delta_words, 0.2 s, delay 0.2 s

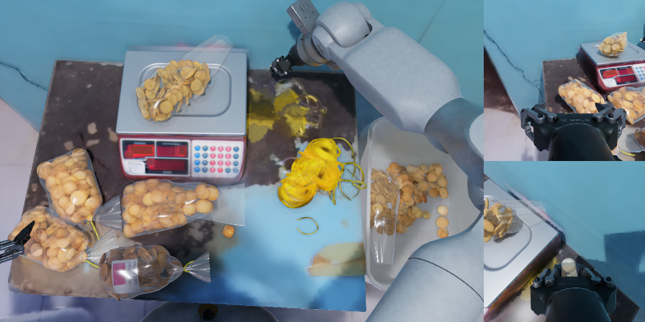R 83 870 557, -30 89 34, 77 1 64, 29. L -462 834 190, 20 57 80, 97 0 -24, 102. Camera 992, 0 94 34, 100 0 0

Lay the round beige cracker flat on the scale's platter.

R left 47 up 25 near 30 ccw 1 close 8
